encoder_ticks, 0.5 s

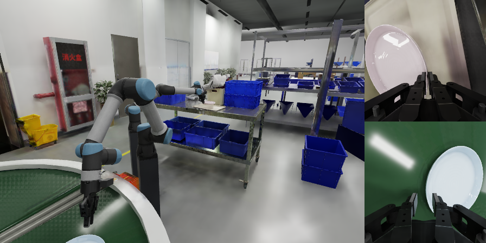R joints -313 -57 102 -160 -79 -113, -347 -934 66, -14 -43 -89, -27 -85 45, 26. L joints -172 -30 35 -122 -85 82, 930 588 172, 44 16 -89, -85 -26 -46, 5. Camera -220 -1634 659, 34 89 -29, 93 -36 0
-1518,1405,3212,226,1146,758,26,88,1710,2446,655,1086,2981,5

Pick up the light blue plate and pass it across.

-1505,1465,3178,199,1142,775,26,79,1722,2513,565,1104,2968,0
